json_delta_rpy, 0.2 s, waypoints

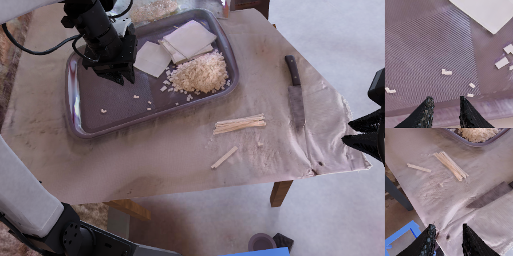R 291 -90 145, 16 76 -63, 98 -21 -1, 25. L 341 350 72, -4 0 -100, 36 -93 -1, 25. Camera 75 2 536, 36 31 -88, 35 -92 -18

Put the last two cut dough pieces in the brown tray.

{"right": {"position": {"x": -0.1, "y": -0.1, "z": 0.0}, "rotation": {"roll": 0.0, "pitch": -0.1, "yaw": 0.0}, "grip": 0.28}, "left": {"position": {"x": -4.4, "y": -4.5, "z": 23.6}, "rotation": {"roll": -0.4, "pitch": -1.8, "yaw": -0.5}, "grip": 0.28}}
